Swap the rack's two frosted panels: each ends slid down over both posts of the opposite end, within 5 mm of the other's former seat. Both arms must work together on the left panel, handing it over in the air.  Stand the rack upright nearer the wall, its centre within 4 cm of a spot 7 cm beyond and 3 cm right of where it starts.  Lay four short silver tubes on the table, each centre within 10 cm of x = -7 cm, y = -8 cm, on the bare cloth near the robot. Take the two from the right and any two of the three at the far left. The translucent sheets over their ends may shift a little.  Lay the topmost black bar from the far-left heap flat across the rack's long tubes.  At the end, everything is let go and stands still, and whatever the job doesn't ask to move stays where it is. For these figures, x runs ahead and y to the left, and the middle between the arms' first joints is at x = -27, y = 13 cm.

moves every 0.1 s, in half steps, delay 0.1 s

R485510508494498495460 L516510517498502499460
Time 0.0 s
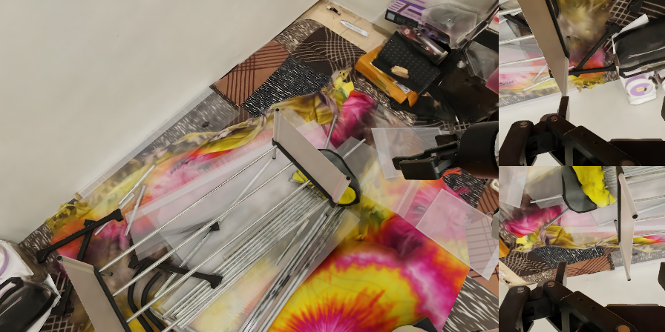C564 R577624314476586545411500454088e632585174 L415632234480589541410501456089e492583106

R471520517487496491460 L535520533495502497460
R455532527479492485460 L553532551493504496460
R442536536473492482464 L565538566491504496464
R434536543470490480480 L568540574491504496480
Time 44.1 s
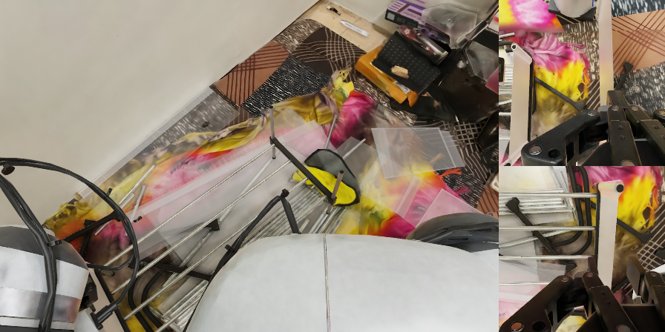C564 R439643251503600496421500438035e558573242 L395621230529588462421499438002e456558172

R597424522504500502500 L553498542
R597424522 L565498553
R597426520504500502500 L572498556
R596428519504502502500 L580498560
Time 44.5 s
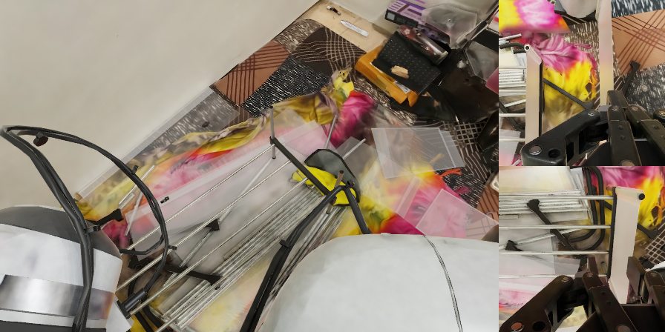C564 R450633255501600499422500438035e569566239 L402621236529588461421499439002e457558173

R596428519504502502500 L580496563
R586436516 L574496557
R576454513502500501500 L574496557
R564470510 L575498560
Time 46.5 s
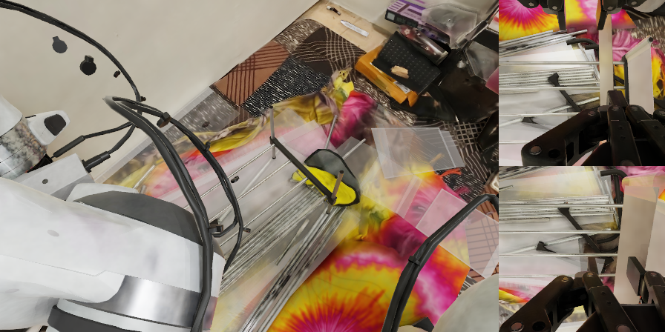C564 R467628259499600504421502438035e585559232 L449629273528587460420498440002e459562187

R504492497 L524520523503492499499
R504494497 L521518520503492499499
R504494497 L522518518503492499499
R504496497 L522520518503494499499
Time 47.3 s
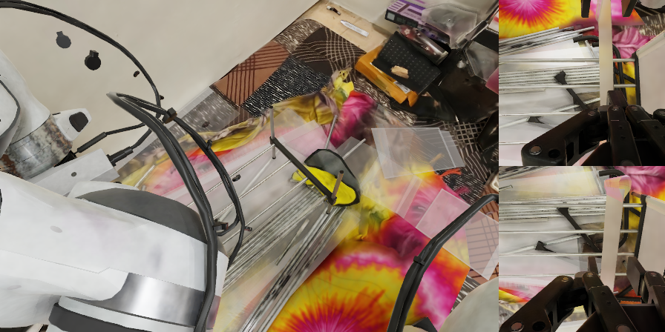C564 R467627259499600503421501438035e586559232 L452632276528587460420499440002e459562189

R503496499 L513510506503492499499
L513508506503494499499
L513508506503494499499
L513508506503494499499
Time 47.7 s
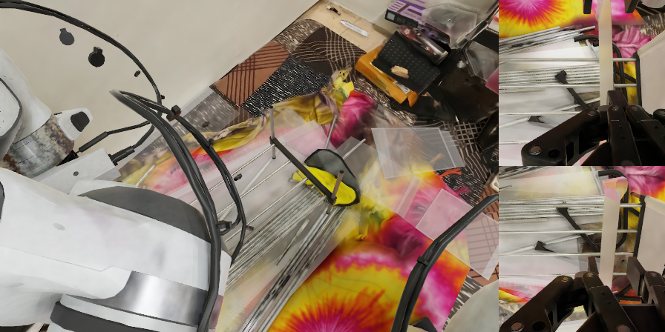C564 R467626259498600503421500438035e586559231 L452632277528587460420499440002e459562190

L513508506503494499499
L513508506503494499499
L510508503501494498499
L507508499
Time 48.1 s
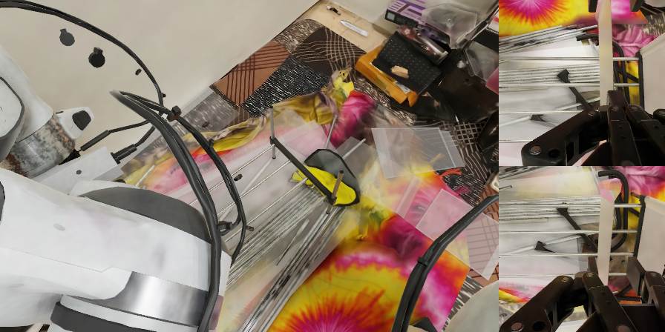C564 R467627259498600503421500438035e586559231 L453633278529588462421499439002e459562190

L502504496
hold
hold
hold
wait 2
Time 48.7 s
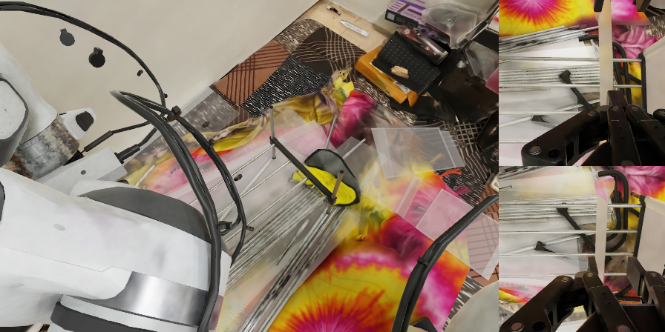C564 R467627259498600503421500438035e586559231 L454633278530587462421500438002e459562190

hold
hold
hold
hold
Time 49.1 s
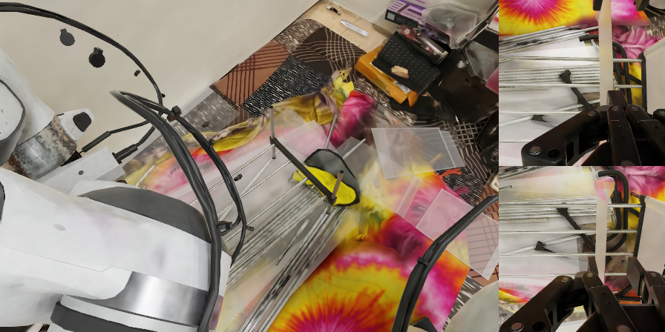C564 R467627259498600503421500438035e586559231 L454634278530587462422500438002e459562189

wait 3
R502522501
R504542502501500503500
R504540502
R501544503
R498540504
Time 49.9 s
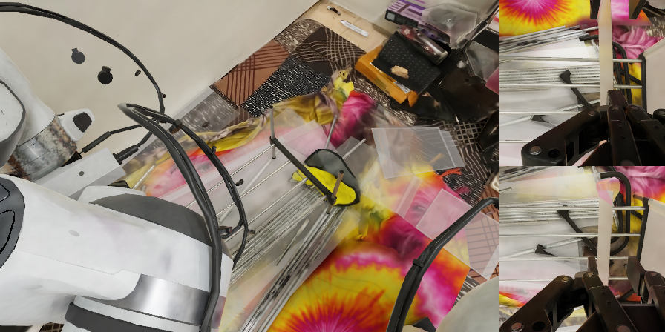C564 R468632259499600502421501438035e586559231 L454633277530588462422500438002e459562189

R496536503
R496530503
R496526503
R495522502502498505500
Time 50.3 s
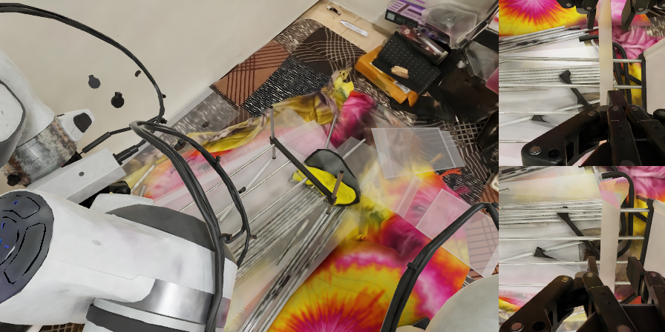C564 R469637259499600502421501438035e587559231 L454633277530588462422500438002e459562189

R494520504
R494518504
R495518502
R495514502
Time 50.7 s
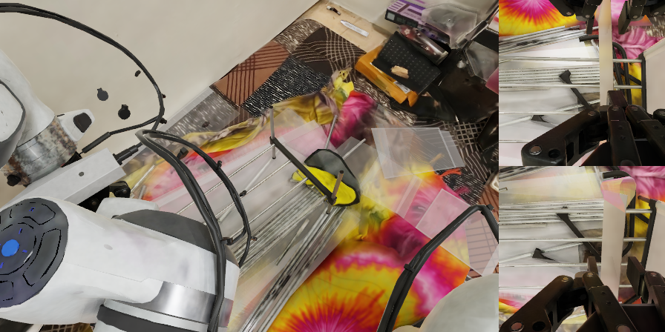C564 R469640259499600502422501438035e587559231 L454633277530588462422500438002e459562189

R493510501
R493504501
R492502503
R492500503
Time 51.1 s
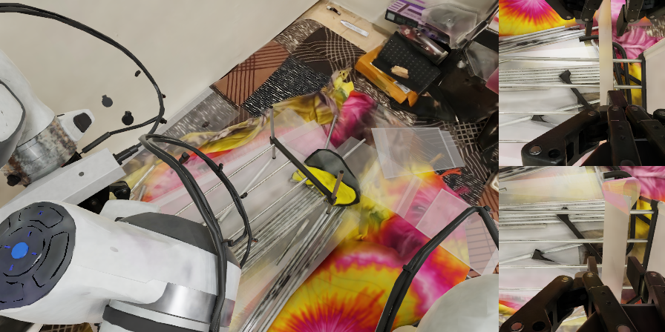C564 R469641259499600502422501438035e587559231 L454633277530588462422500438002e459562189

R492500503502500505465
R492500503502500505465
R493500501502500505466
R493500501500500504483
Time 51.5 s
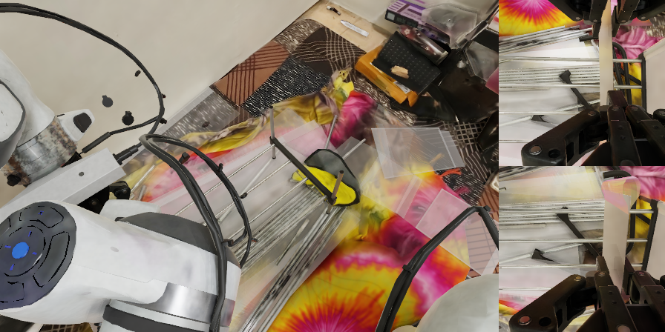C564 R469641259498600502422500438002e587559231 L454633277530588462422500438001e459562189

R495500502
R495500502
R495500502
R495500502
R495500502
R496500503
R496500503
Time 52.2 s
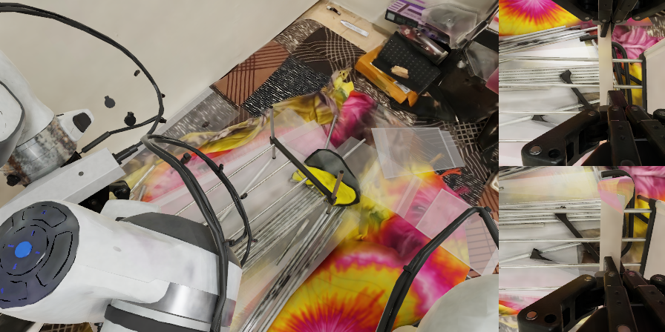C564 R468641259497600502422499438002e587559231 L454633277530588462422500438001e459562189

hold
hold
hold
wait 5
L500500500499500502534
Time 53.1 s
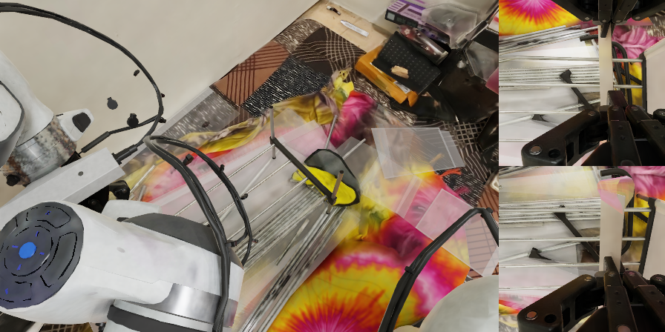C564 R468642259497600502422499438002e587559231 L454633277530588462422500438001e459562189

L500500500499500502534
L500500500499500502533
L500500500499500502520
R501502494 L495478506499500502507
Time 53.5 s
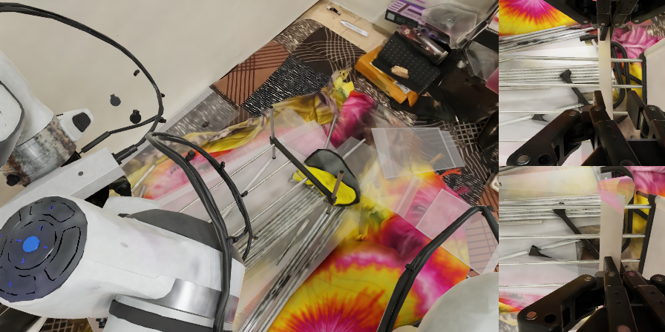C564 R468641260496600503421498438002e587559231 L454633277530588462422500438035e459562189

R502502492 L488458514
R502502492 L465440521501494503500
R501502494 L442432527502488505500
R503502495 L435444528499486506500
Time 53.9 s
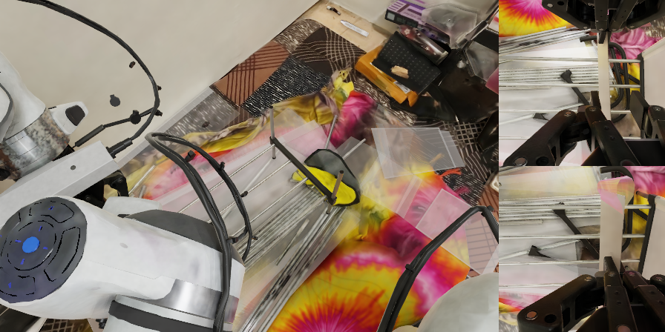C564 R468641260496600503422498438002e587559231 L452627278530588464423500436035e458562189

R503502495 L417468523498480508500
R503502495 L408490519497474510500
R503502495 L399504514499470511500
R503502495 L395512512499468511500
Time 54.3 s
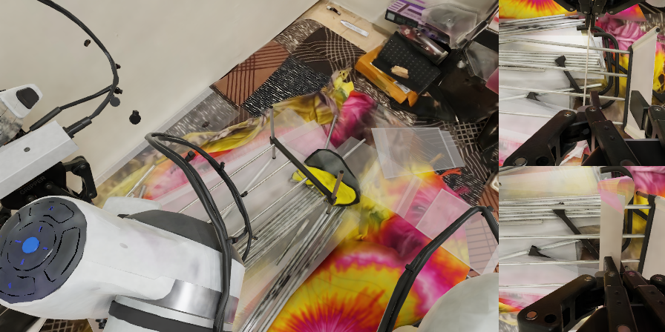C564 R468641260496600503422498438002e587559231 L440623279530590467430497428035e456563191

R503502495 L393514513502466514500
R502502496 L401514515502466514500
R515496510 L405526520504464515500
R528492525 L409536521503464517500
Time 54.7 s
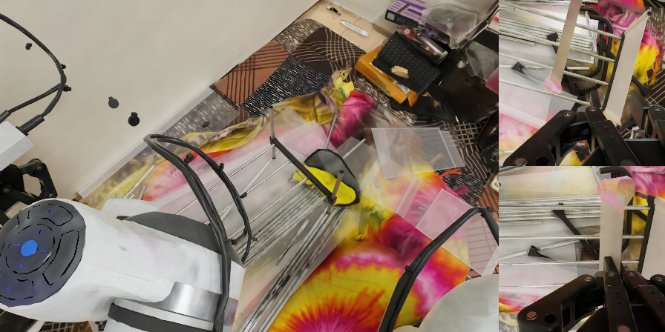C564 R468641260496600503422498438002e587559231 L426625280530592473444494417035e453564191

R534490530500500496498 L420540521502468514500
R553484547 L430552519502468514500
R565478557 L436564520502468514500
R572476565498500495498 L439570519502466514500
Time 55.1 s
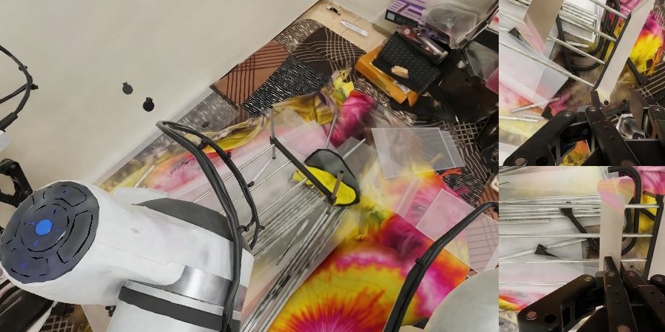C564 R472640265497600503422500437002e590558231 L415631283528594480459493409035e450565192

R578474568 L446578518502466514500
R579474566496502496498 L451584518502466514500
R577474565496502496498 L455588518502466514500
R556482544 L467566512499476511500
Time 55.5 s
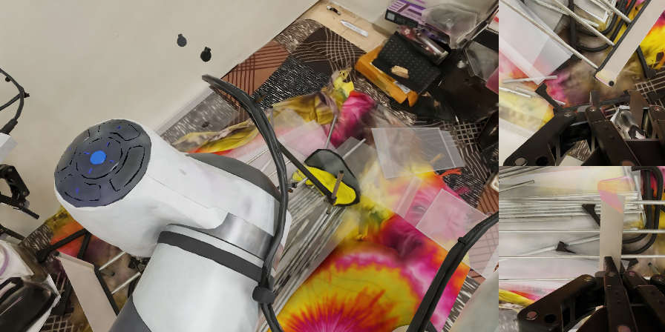C564 R483636276499600502422501438002e594558229 L408642286525596485475492404035e449565193

R554482545 L467568512499476511500
R557484547497500496498 L463570515500474513500
R566480555 L457582519502470514500
R555484546 L465566512501476512500
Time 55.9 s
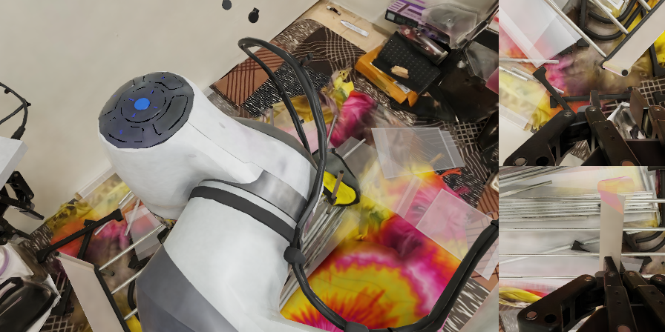C564 R490634284500600502422501438002e597557229 L404652288522597489487492401035e448566194

R558482549497500496498 L465570512501476512500
R560482550496500496498 L463572515500474513500
R567478558496500494498 L459580520502470514500
R553482547 L469564513501476512500
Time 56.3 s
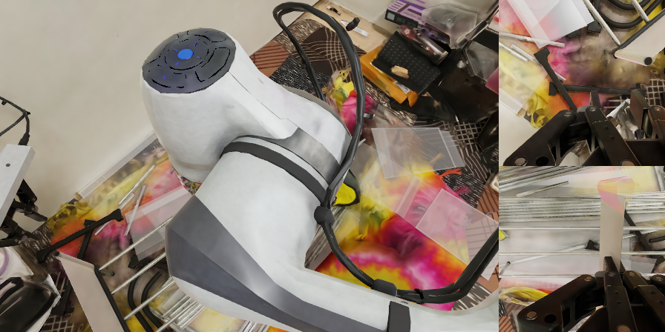C564 R498631292502600500422501438002e600557228 L400662291518598492500492400035e447567196

R553478551 L466568514501476512500
R555476555498500495498 L465572516500474513500
R564472564498500495498 L459582520501470516500
R552476553 L468566515500476513500
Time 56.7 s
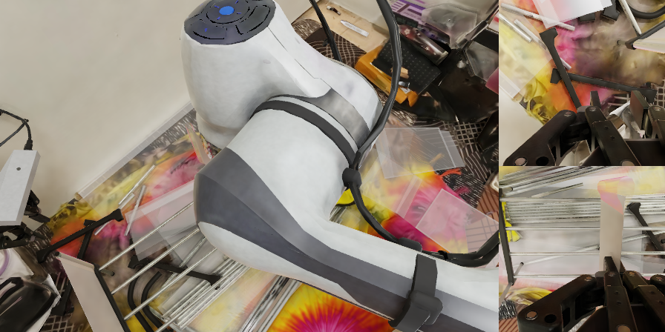C564 R506629299502600498422501438002e601557228 L396672293515599496513494401035e445569199

R554474558501500494498 L468570515500476513500
R556474562502500492498 L465572516500474513500
R565470571502500492498 L459580520501470516500
R552476557502500492498 L466564514501476512500
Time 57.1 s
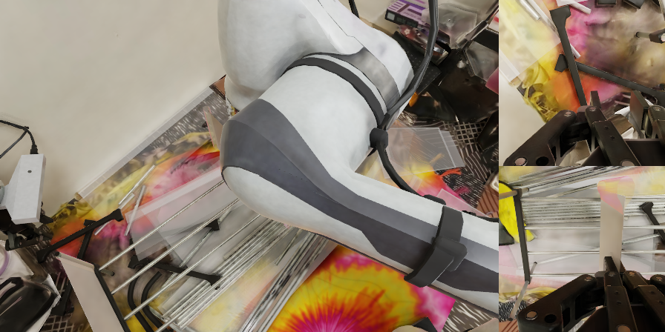C564 R514627307503600498421501438002e602557229 L392682296510599498526495403035e444572202

R555476561502500492498 L466566514499476511500
R557478564502500492498 L463568515500474513500
R566476573500500491498 L460574518500472513500
R552480562500500491498 L468558515500478513500
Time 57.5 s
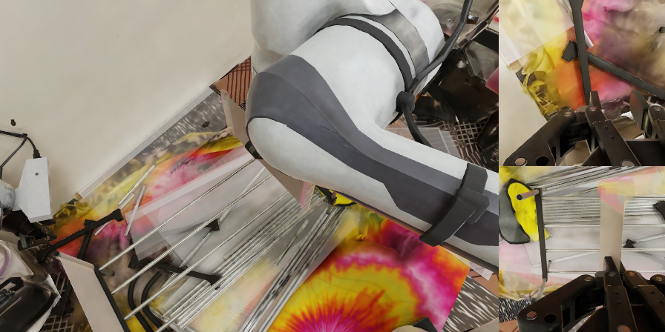C564 R522624314504600497421501438002e603557230 L388692298506600500538497407035e442575206

R555486565500500491498 L471554513499482511500
R553494569500500491498 L471546513499482511500
R546500565500500491498 L472536511500484509500
R545506567500500491498 L478524509500490509500
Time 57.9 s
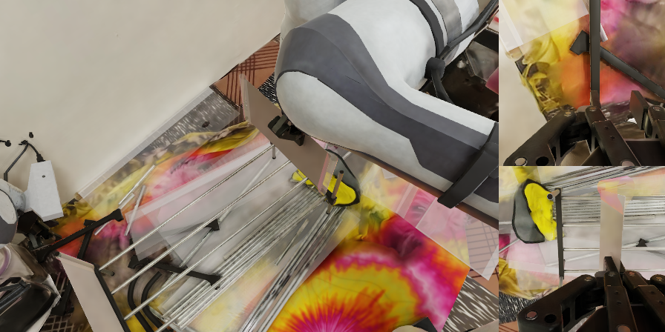C564 R530622321504600497421501439002e603557231 L386699299503600500545499411035e441578210

R540510563500500491498 L480514508499494506500
R533512559500500491498 L483506507499496506500
R529510555502500492498 L486502506499496506500
R518506545502500492498 L486502506499496506500
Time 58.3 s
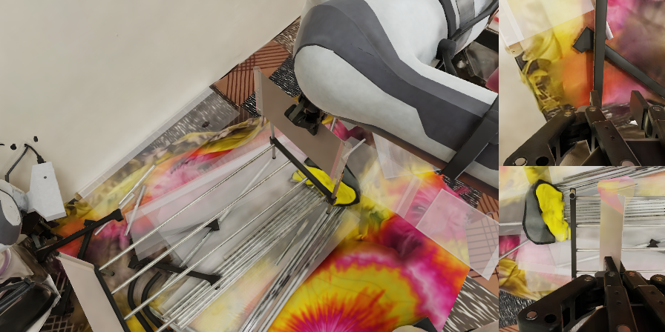C564 R536624326505600496421501439002e603557232 L385701299502600500547499412035e441579211

R514506543502500492498 L486502506499498506500
R512506542504500493498 L484502505
R514506543504498493498 L484502505
R513508545504498493498 L484502505
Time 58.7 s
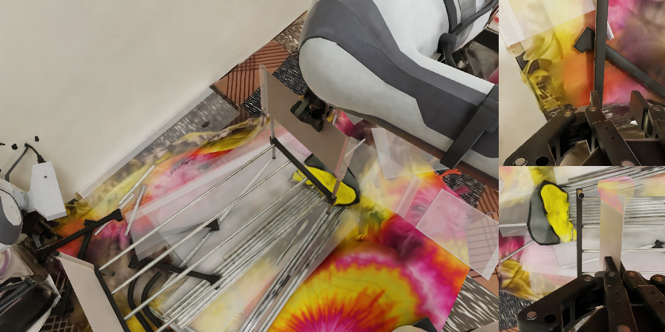C564 R538624328506600496421502439002e603557233 L385701299502600500547499412035e441579211

R513508545503500495498 L484504505
R512508547503500495498 L484504505
R510508543503500495498 L488504505
R505506538503500495498 L490504506
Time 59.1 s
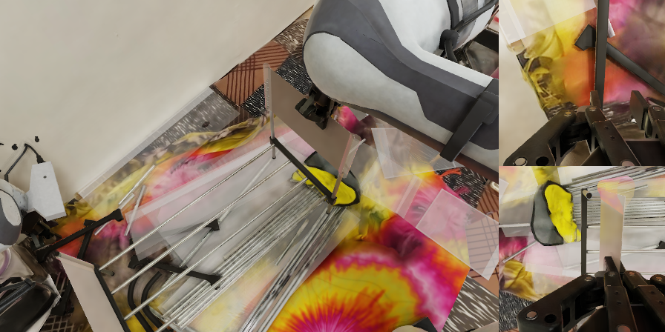C564 R540625330506600495421502439002e603557233 L384701299501600500547500412035e441579211

R501504534504500496498 L490504506
R499502533504500496498 L490504506
R498502530504500496498 L489504504
R499502529503500495498 L489504504
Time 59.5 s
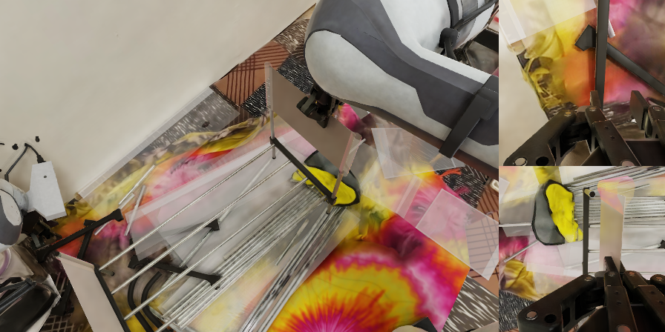C564 R540626331506600496421502439002e603557234 L384700299501600500547500412035e441579211

R501502530503500495498 L491504504
R501502530503500495498 L493504505
R501502530503500495498 L493504505
R501502530503500495498 L494504504
R501502530503500495498 L494504504
R500502527503500495498 L494504504
R497502519 L495502502
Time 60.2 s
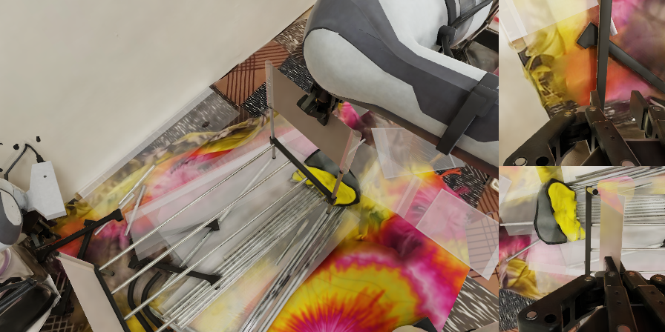C564 R541626333507600496421503439002e602557235 L384701300500600500547500412035e441580211

R496500512 L495502502
R498498504 L495502502
L496502503
R501496498 L496502503
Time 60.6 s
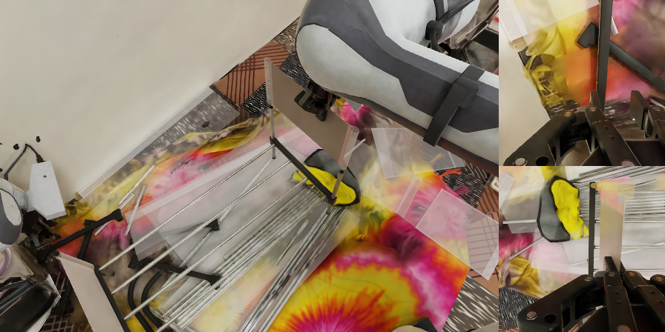C564 R540626335508600497421504439002e600557236 L384701300500600500547500412035e441580211

R501496498 L496502503
L496502503
L496502503
L497502501
R502498496
R502500496
R502500496
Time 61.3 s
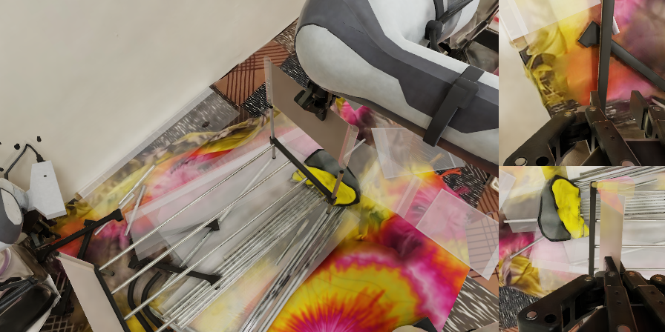C564 R540626335508600497421504439002e600557236 L383701300500600500548500412035e441580212

R502500496
R502500496
R502500496
R502500496
R502500496
R502500496
R504506497
R504512496
R504518496
R505522494500502500498
R503518495
R501512498
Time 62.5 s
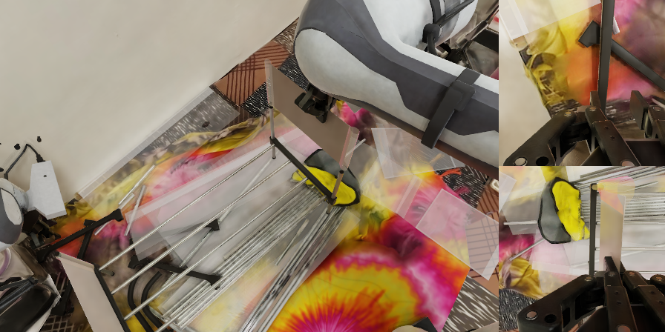C564 R541628334509600496421505439002e600557236 L383701300500600500548500412035e441580212

R498508499
R497506501
R497506501
R497506501
R499506502
R499506502
R500506500
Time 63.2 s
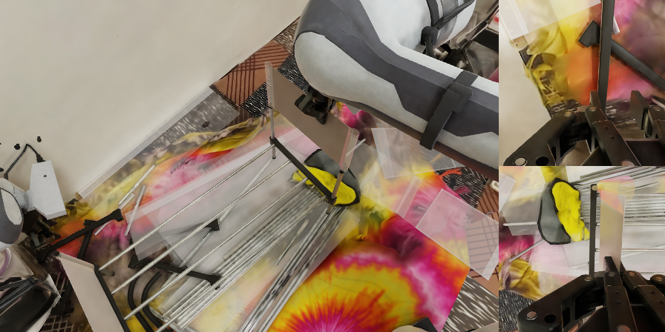C564 R541628334509600496421505439002e600557236 L383701300500600500548500412035e441580212

R501504498
R499504497
hold
hold
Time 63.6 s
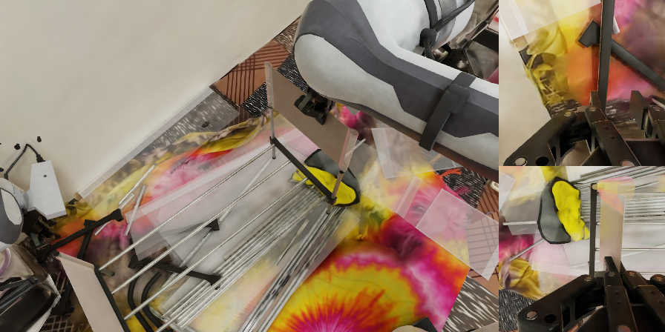C564 R541629334509600496421505439002e600557236 L383701300500600500548500412035e441580212

hold
hold
hold
R502498496
R502502496
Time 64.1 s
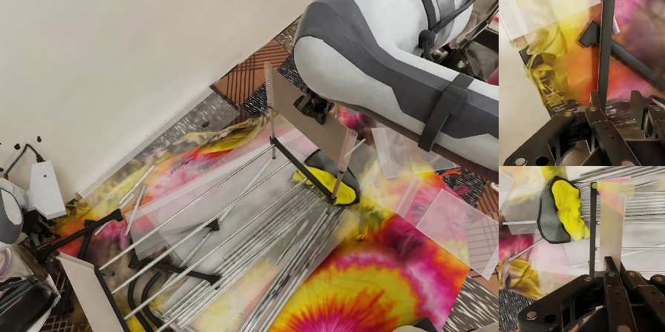C564 R540629335508600497421505439002e600557236 L383701300500600500548500412035e441580212

R503504495
R503504495
R502502496
R504500497
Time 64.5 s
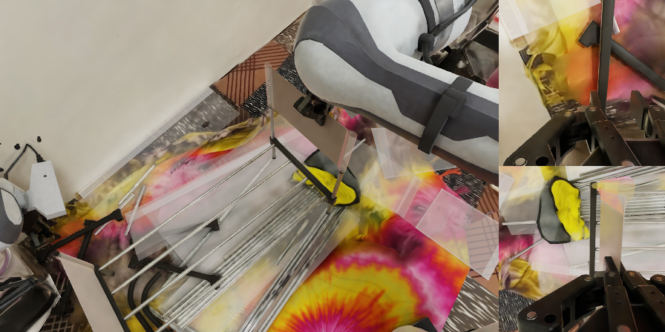C564 R540630334508600497421505439002e601557236 L383701300500600500548500412035e441580212

R502498496
R504498497
R504498497
R504496497
R502496496
R501496498
R501498498
R501498498
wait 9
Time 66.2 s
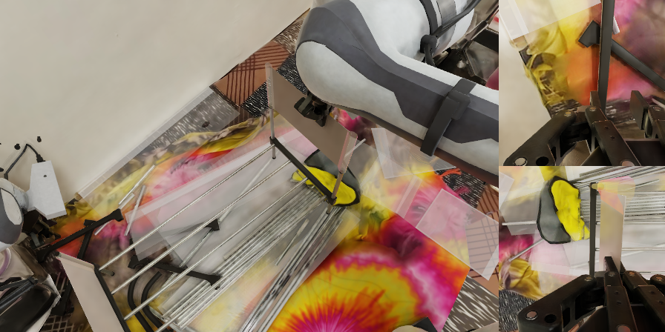C564 R541630334508600497421505439002e601557236 L383701300500600500548500412035e441580212

R500504500
R502508501
R502508501
R501506498
R500502500
hold
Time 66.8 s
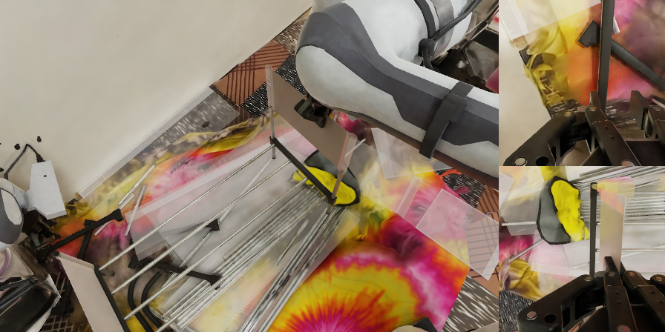C564 R541631334508600497421505439002e601557236 L383701300500600500548500412035e441580212

hold
hold
R502502501
R502506501
R502506501
R502506501
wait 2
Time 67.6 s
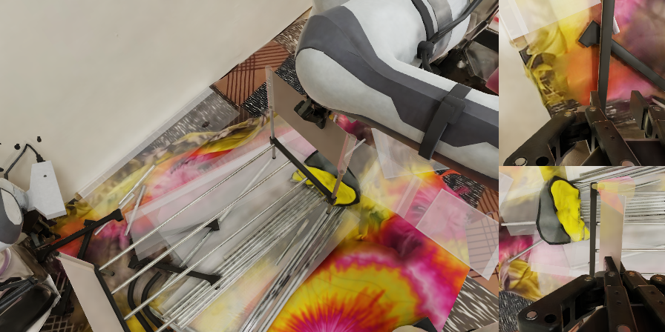C564 R541632334508600497421505439002e601557236 L383701300500600500548500412035e441580212

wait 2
R502504501
R503508499
R503508499
R503506499
hold
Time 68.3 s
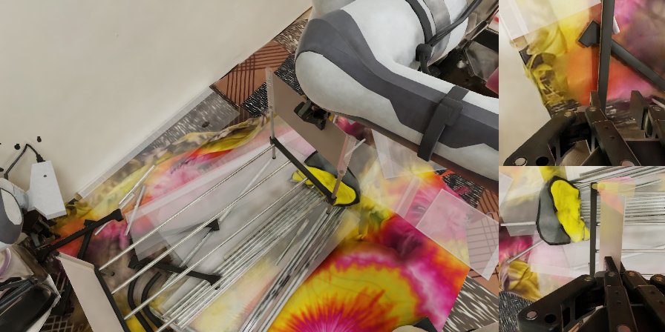C564 R541633334508600497421505439002e601557236 L383701300500600500548500412035e441580212

hold
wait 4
R500520500
R503540499
R505564498
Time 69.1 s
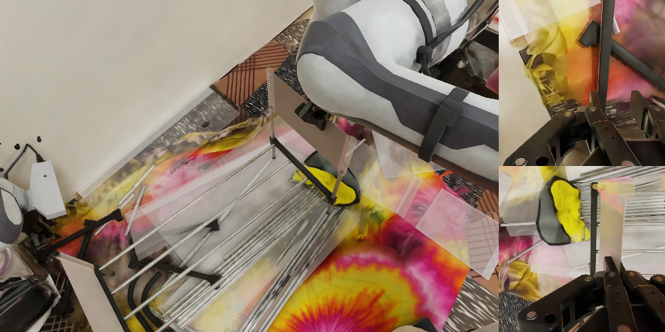C564 R541634334508600497421505439002e601557235 L383701300500600500548500412035e441580212

R507580495
R509586496
R509588496
R509582496
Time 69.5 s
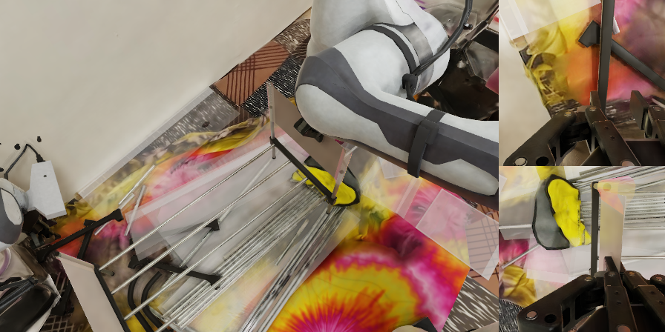C564 R542646333508600497421504439002e601557235 L383701300500600500548500412035e441580212

R507574499
R504562500
R503552504
R502544505
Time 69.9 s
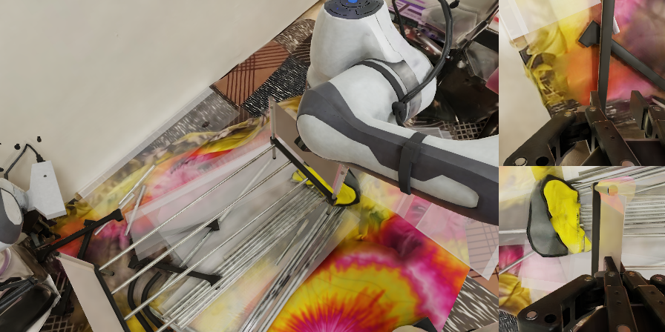C564 R544656332507600498421504439002e602557236 L383701300500600500548500412035e441580212

R501538507
R500534509
R499528511
R498528513
